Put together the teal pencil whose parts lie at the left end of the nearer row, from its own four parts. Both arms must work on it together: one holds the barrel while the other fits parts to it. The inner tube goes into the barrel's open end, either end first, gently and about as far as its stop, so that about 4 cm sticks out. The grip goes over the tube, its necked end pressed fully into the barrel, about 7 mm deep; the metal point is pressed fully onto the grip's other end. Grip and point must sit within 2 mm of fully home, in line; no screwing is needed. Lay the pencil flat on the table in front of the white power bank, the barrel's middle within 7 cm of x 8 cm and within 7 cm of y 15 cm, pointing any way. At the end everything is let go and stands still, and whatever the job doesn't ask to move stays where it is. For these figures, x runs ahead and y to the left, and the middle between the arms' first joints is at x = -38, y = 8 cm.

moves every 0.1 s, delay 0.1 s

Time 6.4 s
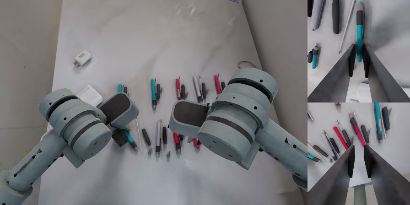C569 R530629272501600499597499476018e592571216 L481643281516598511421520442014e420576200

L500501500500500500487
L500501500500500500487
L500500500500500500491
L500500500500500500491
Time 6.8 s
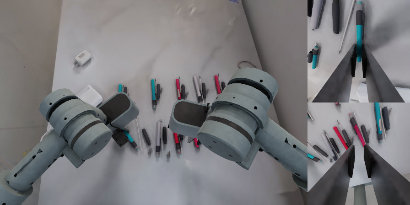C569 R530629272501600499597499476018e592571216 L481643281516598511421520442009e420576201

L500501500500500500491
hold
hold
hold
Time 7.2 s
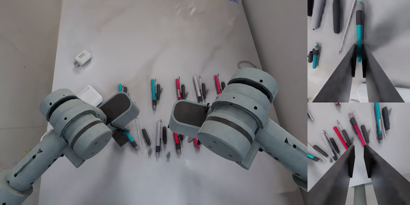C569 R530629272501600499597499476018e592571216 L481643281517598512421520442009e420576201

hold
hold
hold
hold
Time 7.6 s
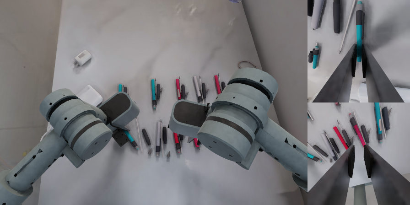C569 R530629272501600499597499476018e592571216 L482643282517598512421520442009e420576201

hold
hold
hold
hold
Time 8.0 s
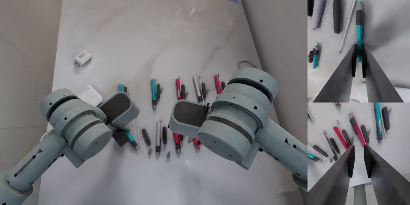C569 R530629272501600499597499476018e592571216 L482643282517598512421520442009e420576201

hold
hold
hold
hold
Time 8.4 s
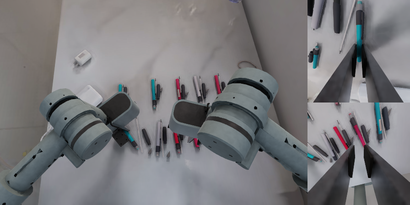C569 R530629272501600499597499476018e592571216 L482643282517598512421520442008e420576200

L500498500
L500496500
R499501500 L499494497501502499492
R498500501 L498491493502504497492
R489502502500497500500 L494491484504509494492e468521490
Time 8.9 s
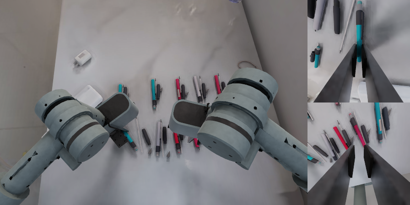C569 R529629272501600499597499476018e591571216 L481641280518598512420521444008e417578199

R480503505500494500500 L491491476505514491492e456528485
R470505507500491500500 L485494469505518489492
R462506508500489500500e464495506 L484494464506520486492
R459505508500488500500e460494505 L484497462504521485492
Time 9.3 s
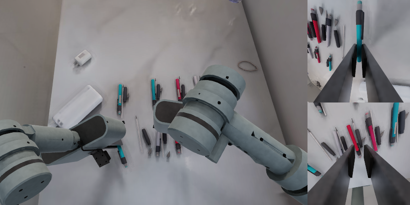C569 R520631275501600499599499487018e583569219 L478637269536592513414538467008e402589191

R457505508500488501500 L484499463503521485492
R459505509500488500500 L484500464502519485492
R460506509500488500500 L484501464500519486492
R463506509500489500500 L486501469499517487492
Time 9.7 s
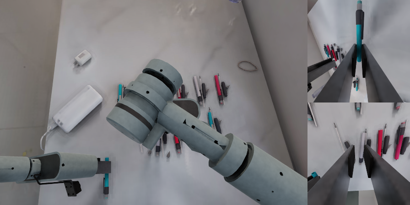C569 R502634278500600499600500506018e567564221 L472636252559581502419559497009e384596179

R467507508500491500500 L488501474499514489492
R478507508500494500500 L491501482499510493492
R489508507 L495500490499506496492
R495505504 L498500496500502498492
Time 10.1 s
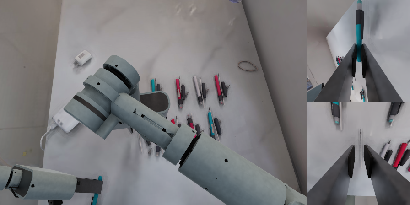C569 R490637282500600499599500517018e555557223 L468636242569571488430570511009e375597175

R498502502 Le490497504
R499501501 Le491496505
hold
hold
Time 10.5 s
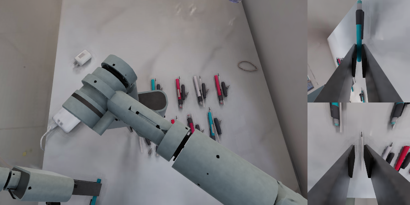C569 R489639282500600499599500517018e553556223 L467636241570570488431571512009e372596175

hold
R501501501
R501502502500499500500
R503505504500498500500
R503507505
R502509505
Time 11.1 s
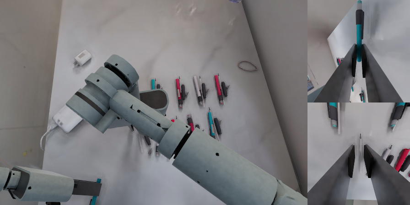C569 R490640284500600499598500519018e552555223 L467636241570570488431571512009e372596175

R501510505
R500507503
R500503502
hold
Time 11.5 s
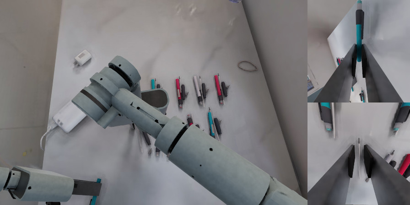C569 R490644285500600499598500519018e550554223 L467636241570570488431571512009e372596175

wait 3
R500501500
R500502501
R500500500
R500500500
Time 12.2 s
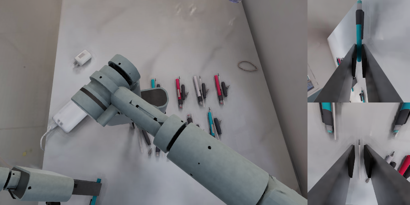C569 R490644286500600500598500519018e550553224 L467636241570570488431571512009e372596175

hold
hold
R500500500500500500490
R500500500500500500490
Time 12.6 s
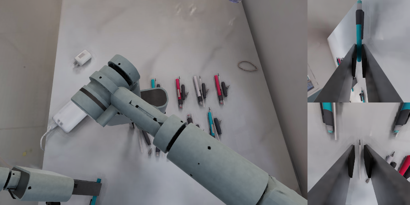C569 R490644286500600500598500519014e550553224 L467636241570570488431571512009e372596175

hold
hold
hold
hold
R500500500500500500493
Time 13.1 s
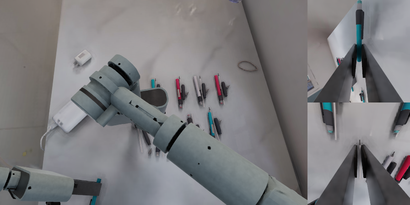C569 R490644286500600500598500519007e550553224 L467636241570570488431571512009e372596175

R500500500500500500493
hold
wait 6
R500498500
R500496500
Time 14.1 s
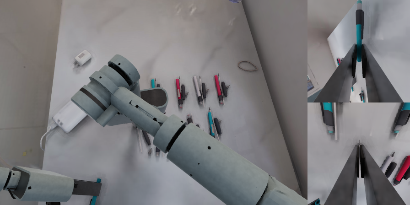C569 R490644286500600500598500519001e550553224 L467636241570570488431571512009e372596175

R498493499499502504499
R496491498499503507499
R495493498499505512499
R493496496498508516499
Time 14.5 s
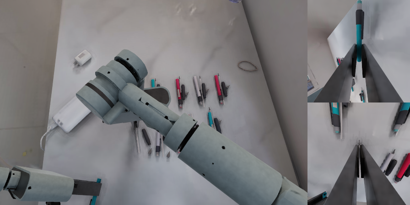C569 R488640285492600498598508516001e555556223 L467636241570570488431571512009e372596175

R493498495498509517499
R492497495499508518499
R493498494499508517499
R493499495500508517499e530525482
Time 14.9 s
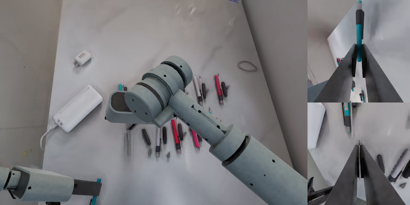C569 R484638283466594498594534504001e568568218 L467636241570570488431571512009e372596175

R493499495500507515499e526523482
R495501494500506513499
R492502493501506512499
R492503493501505510499
